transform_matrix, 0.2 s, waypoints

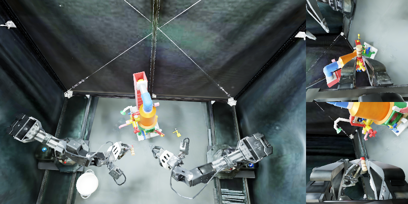R -16 -21 354, 61 63 -47, -23 -43 -87, 32. L 1 93 277, 36 -73 -59, -35 48 -80, 15. Camera -207 7 1226, 44 -2 -90, 4 -100 4
right matrix: 0.755 -0.231 0.614 -0.016 -0.646 -0.429 0.632 -0.021 0.117 -0.873 -0.473 0.354; gripper: 0.032
left matrix: -0.865 -0.354 0.356 0.001 -0.495 0.479 -0.725 0.093 0.086 -0.803 -0.589 0.277; gripper: 0.015

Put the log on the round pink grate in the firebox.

right matrix: 0.744 -0.134 0.655 -0.035 -0.636 -0.446 0.630 -0.017 0.207 -0.885 -0.417 0.345; gripper: 0.033
left matrix: -0.865 -0.346 0.363 0.016 -0.486 0.402 -0.776 0.066 0.122 -0.848 -0.516 0.300; gripper: 0.000
